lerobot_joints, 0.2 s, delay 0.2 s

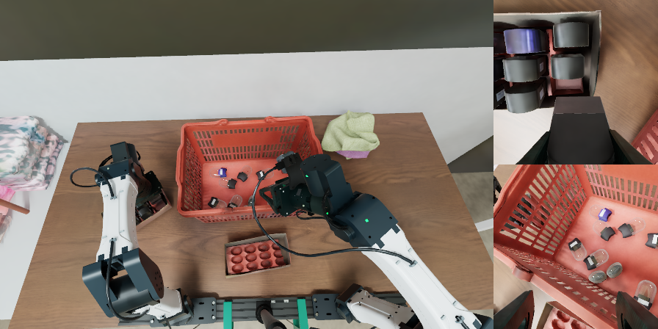R joints 35 76 86 -53 -12 16, 277 -13 334, 47 59 -66, 50 -79 -35, 54. L joints 16 99 85 -66 0 -16, 340 358 159, 18 6 -98, 55 -83 5, 36. Camera 46 59 916, 46 -2 -89, -3 -100 0
{"right_j1.pos": 35.2, "right_j2.pos": 75.7, "right_j3.pos": 86.3, "right_j4.pos": -52.8, "right_j5.pos": -12.5, "right_j6.pos": 16.2, "right_grip.pos": 59, "left_j1.pos": 16.3, "left_j2.pos": 98.6, "left_j3.pos": 85.2, "left_j4.pos": -65.9, "left_j5.pos": 0.4, "left_j6.pos": -16.3, "left_grip.pos": 39}

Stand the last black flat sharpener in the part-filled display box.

{"right_j1.pos": 35.2, "right_j2.pos": 75.7, "right_j3.pos": 86.3, "right_j4.pos": -52.8, "right_j5.pos": -12.5, "right_j6.pos": 16.2, "right_grip.pos": 60, "left_j1.pos": 17.5, "left_j2.pos": 99.9, "left_j3.pos": 83.1, "left_j4.pos": -65.3, "left_j5.pos": 0.4, "left_j6.pos": -16.1, "left_grip.pos": 28}
